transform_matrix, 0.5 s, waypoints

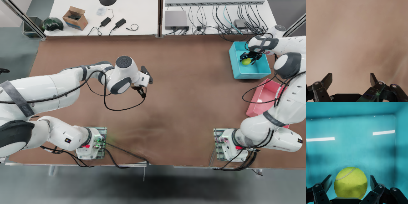R 662 -763 28, 0 0 -100, -7 -100 0, 84. L 296 136 212, 7 -11 -99, -86 -51 0, 84. Camera -70 29 1035, 33 2 -94, 1 -100 -2
right matrix: 0.997 -0.075 0.002 0.662 -0.075 -0.997 0.001 -0.763 0.001 -0.001 -1.000 0.028; gripper: 0.084
left matrix: 0.509 -0.858 0.065 0.296 -0.852 -0.513 -0.106 0.136 0.124 -0.002 -0.992 0.212; gripper: 0.084

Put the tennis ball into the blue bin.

right matrix: 0.997 -0.076 0.001 0.660 -0.076 -0.997 0.003 -0.762 0.001 -0.003 -1.000 0.062; gripper: 0.085
left matrix: 0.509 -0.858 0.064 0.296 -0.852 -0.513 -0.106 0.136 0.124 -0.001 -0.992 0.212; gripper: 0.085
